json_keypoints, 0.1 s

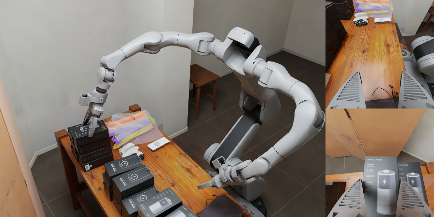R 727 -381 250, 42 -4 -91, -12 -99 -1, 102. L 344 204 116, 1 -64 -77, -100 -1 0, 110. Base. Head 0 49. Camera 1180 1017 1353, -47 -68 -56, -83 56 0
{"right": {"points": [677.3, -375.9, 358.7, 734.4, -320.3, 250.3, 720.2, -441.3, 249.2]}, "left": {"points": [342.7, 280.6, 208.5, 278.5, 203.0, 116.3, 408.7, 204.5, 116.5]}, "base": [0.0, 0.0, 0.000], "head": [0.000, 0.860]}

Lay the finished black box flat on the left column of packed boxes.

{"right": {"points": [676.5, -376.3, 355.1, 733.2, -321.7, 246.3, 719.4, -441.4, 245.8]}, "left": {"points": [342.6, 280.7, 208.6, 277.7, 203.0, 116.5, 409.4, 204.5, 116.5]}, "head": [0.000, 0.858]}
